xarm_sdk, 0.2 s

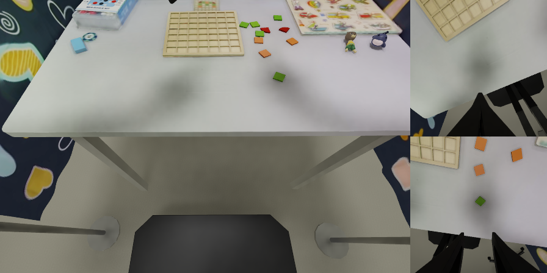R 582 -147 180, 0 1 -100, 20 -98 -1, 34. L 557 76 179, -1 0 -100, -48 -88 1, 0. Base. Camera 217 25 320, 49 0 -87, 0 -100 0
right.set_servo_cartesian([582.5, -147.2, 180.2, -179.6, -0.2, 11.3])
right.set_gripper_position(290)
left.set_servo_cartesian([556.8, 76.0, 179.0, 179.5, 0.5, -28.8])
left.set_gripper_position(0)
base.move(0.0, 0.0, 0.0)

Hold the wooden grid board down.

right.set_servo_cartesian([582.6, -147.1, 180.4, -179.6, -0.3, 11.3])
right.set_gripper_position(299)
left.set_servo_cartesian([556.5, 76.0, 179.3, 179.4, 0.6, -28.8])
base.move(9.4, 1.6, 0.0)
